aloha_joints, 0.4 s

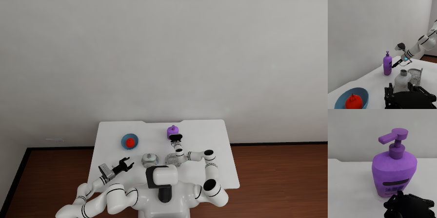R joints 54 104 20 69 8 -55 -82, 487 -116 70, 69 1 -73, 2 -100 0, 0. L joints 20 -68 126 85 9 55 -40, 258 232 232, 62 -72 -31, -76 -64 -2, 47. Camera -105 20 1464, 54 -3 -84, -5 -100 1
[0.341, -1.186, 2.192, 1.477, 0.149, 0.952, -0.700, 0.76, 0.943, 1.818, 0.355, 1.203, 0.134, -0.963, -1.424, 0.00]

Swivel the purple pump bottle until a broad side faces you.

[0.341, -1.186, 2.192, 1.477, 0.149, 0.953, -0.700, 0.78, 0.896, 1.764, 0.331, 1.362, 0.055, -1.036, -1.390, 0.00]
